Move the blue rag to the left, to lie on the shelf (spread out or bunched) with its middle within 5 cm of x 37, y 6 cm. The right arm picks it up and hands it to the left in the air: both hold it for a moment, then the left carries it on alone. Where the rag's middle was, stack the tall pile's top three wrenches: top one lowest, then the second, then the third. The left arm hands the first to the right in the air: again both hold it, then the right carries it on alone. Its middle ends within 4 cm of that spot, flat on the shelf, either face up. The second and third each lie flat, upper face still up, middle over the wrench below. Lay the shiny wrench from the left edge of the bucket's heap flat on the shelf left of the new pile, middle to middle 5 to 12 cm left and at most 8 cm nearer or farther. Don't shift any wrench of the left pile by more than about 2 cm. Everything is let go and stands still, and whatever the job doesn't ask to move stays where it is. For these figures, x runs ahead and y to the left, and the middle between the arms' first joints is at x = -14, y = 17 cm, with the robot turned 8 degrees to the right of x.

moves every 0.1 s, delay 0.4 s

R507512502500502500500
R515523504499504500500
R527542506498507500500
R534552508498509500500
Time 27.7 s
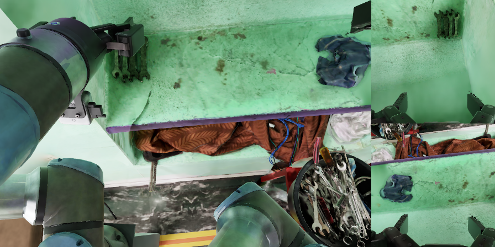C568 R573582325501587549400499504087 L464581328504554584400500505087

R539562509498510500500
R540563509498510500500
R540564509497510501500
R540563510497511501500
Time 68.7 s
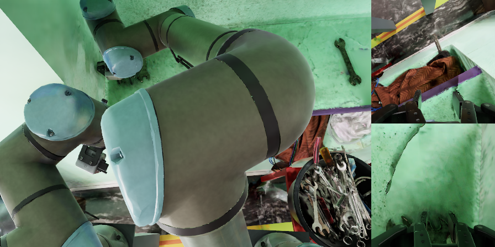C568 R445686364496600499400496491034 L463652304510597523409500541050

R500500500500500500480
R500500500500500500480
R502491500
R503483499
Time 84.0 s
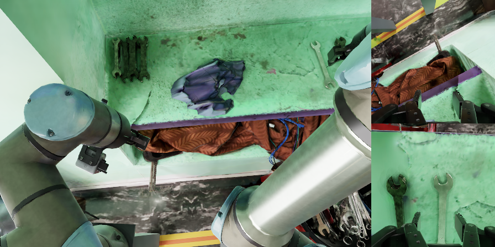C568 R617672374497597523401499489060 L463652304510597523409500541050

R501498500
hold
R500498500
hold
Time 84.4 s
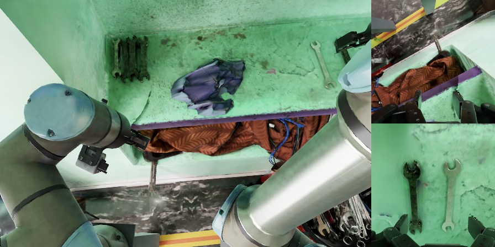C568 R621665378497596529401500490087 L463652304510597523409500541050

hold
hold
hold
hold
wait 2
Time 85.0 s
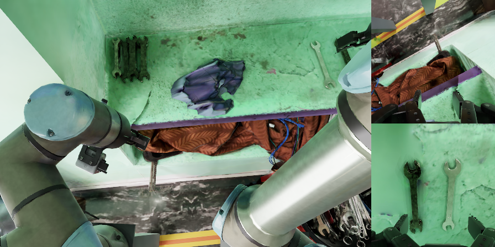C568 R621665378497596529401500489087 L463652304510597523409500541050

hold
hold
hold
hold
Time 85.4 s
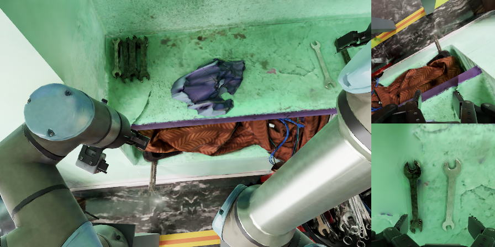C568 R621665378497596529401500489087 L463652304510597523409500541050

hold
hold
hold
hold
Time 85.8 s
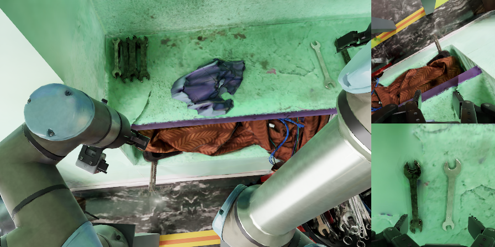C568 R621665378497596529401500489087 L463652304510597523409500541050

done
